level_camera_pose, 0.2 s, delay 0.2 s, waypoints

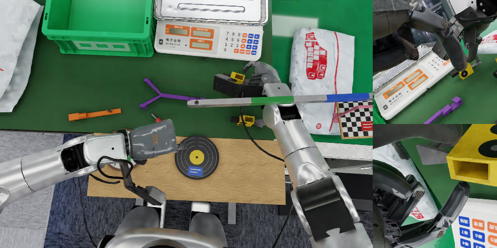R 172 855 320, -16 98 5, 31 0 95, 38, tips 70 131 112, 68 149 132, 26 100 80, 22 99 84, 8 124 87. L -42 758 91, 33 93 19, -91 36 -22, 67, tips 47 -113 134, 25 -157 151, -11 -109 87, -17 -112 85, -26 -133 88. Camera 908, 0 98 20, 100 0 0
R543714330484598505531500595038t500500500i500500500m500500500r500500500l500500500 L489689273533593519409536478067t500500500i500500500m500500500r500500500l500500500

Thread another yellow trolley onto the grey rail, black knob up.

R543716331484599506531500595043t500501499i500499500 L489689273533593519409536478070t500499499i500501500
